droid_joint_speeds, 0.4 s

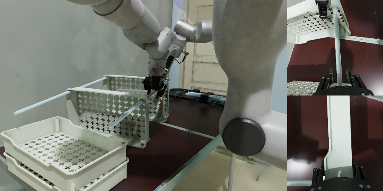R joints 5 65 -17 -122 112 54 -57, 388 -289 189, 43 5 -90, 12 -99 0, 56. L joints -86 19 116 -112 -73 33 21, 337 -108 181, 33 -55 -77, -94 -9 -33, 31. Camera -20 687 411, 43 -86 -26, -89 -45 0

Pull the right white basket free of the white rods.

[0.02, -0.01, -0.02, 0.01, 0.00, 0.00, -0.01, 0.79, -0.01, -0.01, 0.01, 0.01, 0.02, 0.00, -0.02, 1.00]
